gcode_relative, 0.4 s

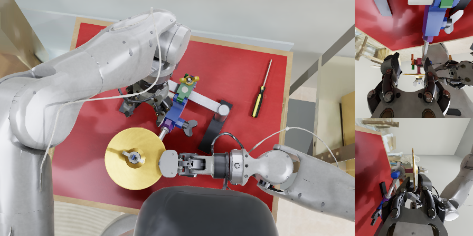R 246 68 211, -11 99 -1, -2 1 100, 20. L 354 122 181, -49 10 -87, -29 -96 5, 59. Camera 179 26 1255, 16 2 -99, 13 -99 0

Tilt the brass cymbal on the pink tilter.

T1 G91 G1 X0.6 Y0.0 Z-0.3 A-0.5 B-0.3 C0.3 S0.0
T2 G91 G1 X-2.0 Y0.6 Z-3.0 A0.3 B0.2 C-0.4 S15.7
